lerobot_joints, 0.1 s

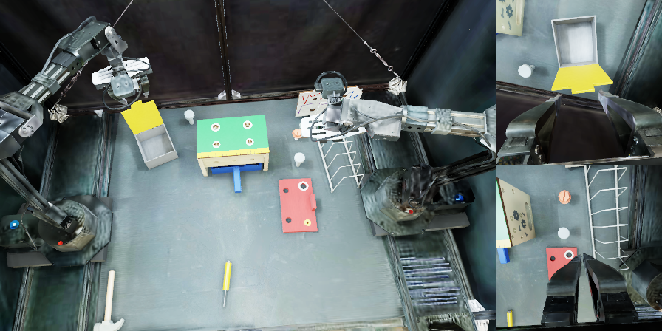R joints -19 -22 30 -17 78 77, 135 -244 211, 31 -2 -95, -2 -100 1, 0. L joints 62 10 -4 -7 91 134, 327 266 192, -18 -4 -98, -29 96 2, 51. Camera -287 -20 983, 42 -2 -91, -9 -100 -2
{"right_j1.pos": -18.6, "right_j2.pos": -22.4, "right_j3.pos": 29.7, "right_j4.pos": -17.4, "right_j5.pos": 77.6, "right_j6.pos": 76.6, "right_grip.pos": 0, "left_j1.pos": 61.7, "left_j2.pos": 9.9, "left_j3.pos": -3.7, "left_j4.pos": -6.8, "left_j5.pos": 91.1, "left_j6.pos": 133.8, "left_grip.pos": 86}

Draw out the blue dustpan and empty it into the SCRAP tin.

{"right_j1.pos": -18.6, "right_j2.pos": -22.4, "right_j3.pos": 29.7, "right_j4.pos": -17.4, "right_j5.pos": 77.6, "right_j6.pos": 76.6, "right_grip.pos": 0, "left_j1.pos": 59.8, "left_j2.pos": 5.3, "left_j3.pos": -2.8, "left_j4.pos": -7.3, "left_j5.pos": 94.0, "left_j6.pos": 131.5, "left_grip.pos": 88}
